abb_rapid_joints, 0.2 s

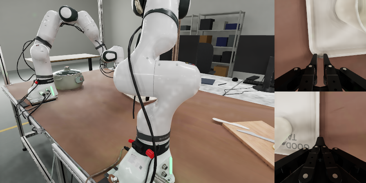R joints 32 29 9 -122 2 159 50, 456 -111 36, 6 17 -98, -22 -96 -18, 0. L joints -21 28 -13 -123 -6 152 -12, 471 188 37, -6 -16 -99, -25 -95 17, 14. Camera -379 -819 469, 68 66 -33, 70 -72 0
T_ROB_R: MoveAbsJ [31.7,28.8,8.8,-121.5,2.5,159.3,50.4], vmax, fine, tool0;
T_ROB_R: g_MoveTo 0.0;
T_ROB_L: MoveAbsJ [-21.1,27.8,-13.4,-122.9,-6.1,152.0,-12.4], vmax, fine, tool0;
T_ROB_L: g_MoveTo 14.0;

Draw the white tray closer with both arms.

T_ROB_R: MoveAbsJ [30.2,27.7,9.6,-119.8,3.7,154.8,49.3], vmax, fine, tool0;
T_ROB_R: g_MoveTo 36.0;
T_ROB_L: MoveAbsJ [-18.0,27.6,-12.9,-119.2,-6.8,147.7,-10.1], vmax, fine, tool0;
T_ROB_L: g_MoveTo 36.0;
